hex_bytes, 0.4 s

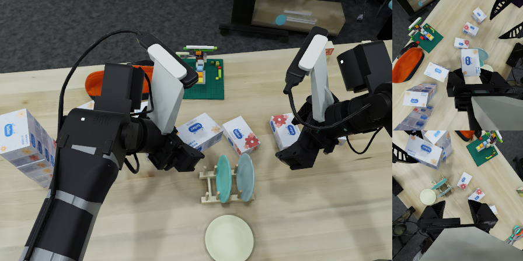R 190 568 307, -46 85 23, 49 3 87, 84. L -20 557 289, 52 78 34, 62 -7 -78, 54. Camera 768, 0 87 49, 100 0 0

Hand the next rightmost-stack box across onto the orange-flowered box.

98B72F88FB248FF3F91928AA8A68A850F7CAB308E0
